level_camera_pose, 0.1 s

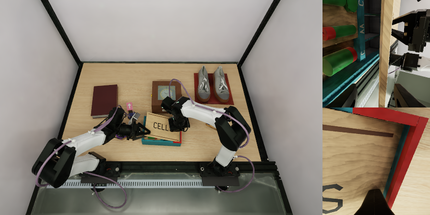R 99 895 381, 4 100 -3, 99 -4 15, 0. L -70 848 339, 91 41 0, 41 -91 1, 42. Camera 961, 1 86 50, 100 -1 0
R525724345504600497599496515000 L482712335591541500541409501042

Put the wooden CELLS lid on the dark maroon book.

R524725346503600498599497515000 L484711338591540506540408500042
